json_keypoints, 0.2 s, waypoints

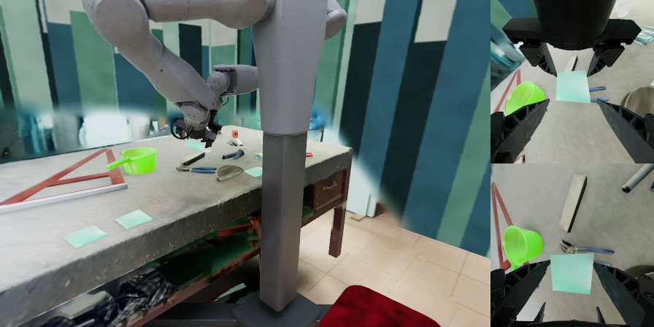R 348 92 127, 34 18 -92, -68 -62 -38, 70. L 295 144 133, 67 -35 -66, -69 -62 -37, 81. Camera -546 720 384, 67 -67 -31, -71 -71 0
{"right": {"points": [307.4, 70.0, 237.3, 378.9, 120.4, 143.5, 317.0, 63.9, 109.6]}, "left": {"points": [214.8, 186.0, 211.8, 259.5, 112.7, 113.8, 329.9, 175.1, 151.7]}}

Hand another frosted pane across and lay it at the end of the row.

{"right": {"points": [306.8, 69.8, 236.4, 374.4, 116.1, 140.5, 321.2, 67.7, 111.1]}, "left": {"points": [233.7, 175.5, 194.9, 278.2, 101.7, 96.8, 349.4, 164.8, 135.3]}}
